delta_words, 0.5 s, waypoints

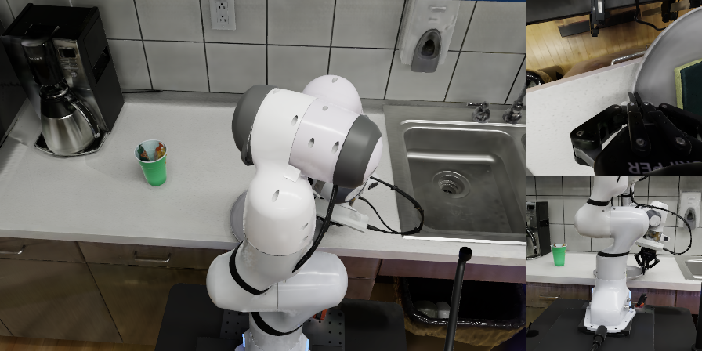R 161 1092 828, -18 98 5, -94 -18 28, 4. Camera 1121, 0 73 68, 100 0 0

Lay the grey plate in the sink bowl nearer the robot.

R right 1 up 56 away 2 tipaway 1 tipleft 4 close 4
